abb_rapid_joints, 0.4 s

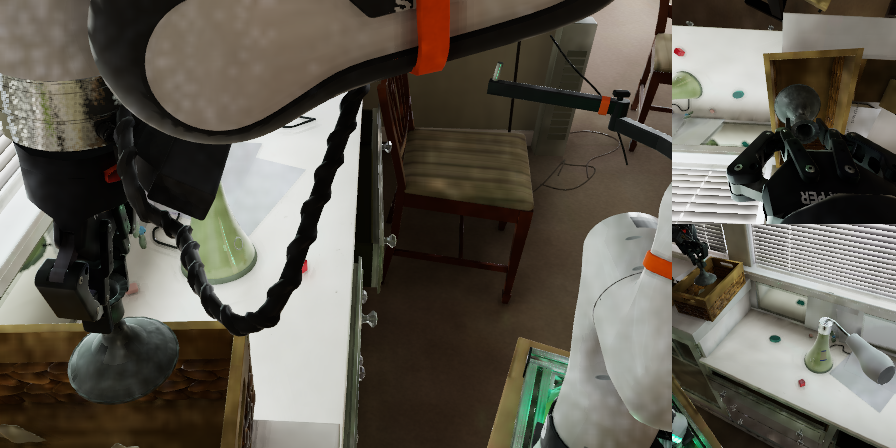R joints 15 -14 17 -111 1 103 11, 429 277 422, 11 1 -99, -36 93 -3, 42. Camera 117 539 785, 31 -72 -62, -92 -39 0
MoveAbsJ [15.4,-13.7,17.0,-110.6,0.5,103.2,10.9], vmax, fine, tool0;
g_MoveTo 41.8;

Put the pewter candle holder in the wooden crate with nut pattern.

MoveAbsJ [16.0,-10.6,18.0,-107.7,1.4,103.8,11.4], vmax, fine, tool0;
g_MoveTo 1.7;
